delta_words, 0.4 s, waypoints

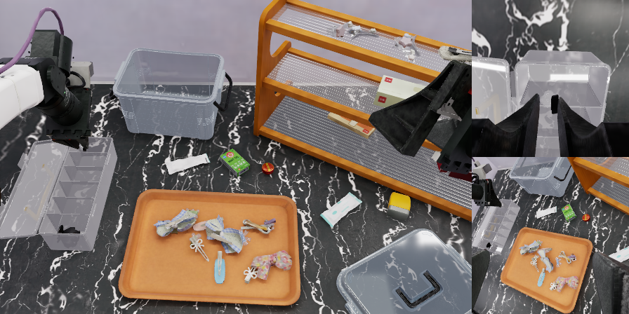R 204 372 375, -42 21 88, 82 49 28, 92. L -304 655 601, -1 88 47, 100 1 0, 15. Camera 734, 0 76 65, 100 0 0

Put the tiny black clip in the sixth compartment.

R right 0 tipaway 0 L up 21 away 16 tipaway 4 cw 1 tipright 1 close 6
